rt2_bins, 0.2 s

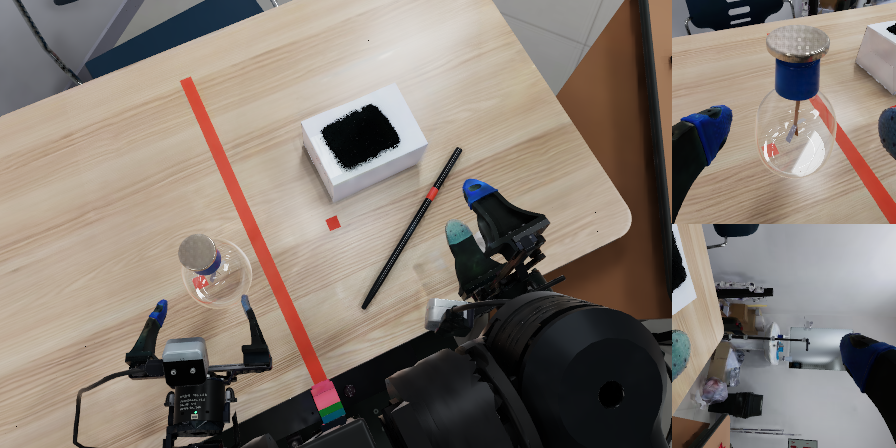R 175 -213 266, 99 6 -8, 8 -3 100, 94. L 229 90 135, 92 -36 -18, -37 -93 -1, 94. Camera 43 -4 872, 27 -13 -95, -43 -90 0

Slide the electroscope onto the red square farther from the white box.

0 128 128 128 128 128 128 0 134 126 127 129 128 128 48
